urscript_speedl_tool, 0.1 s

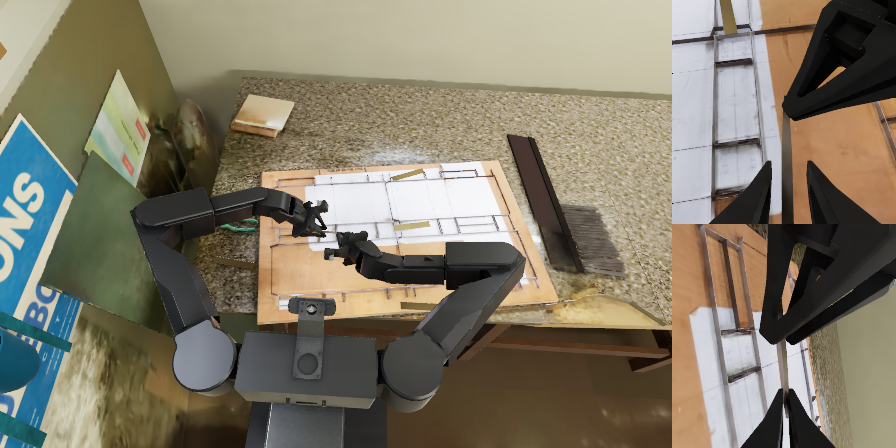R 35 956 608, -49 39 78, 12 -86 50, 3. L -18 955 620, 71 71 -4, -6 1 -100, 24. Camera 1088, 2 83 56, 100 -2 0

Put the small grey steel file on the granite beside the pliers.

speedl(in_tool([0.002, -0.002, -0.002, 0.00, 0.00, 0.00]), a=5) # right
rq_move(254) # right
speedl(in_tool([0.000, 0.000, 0.000, 0.00, 0.00, 0.00]), a=5) # left
rq_move(220) # left
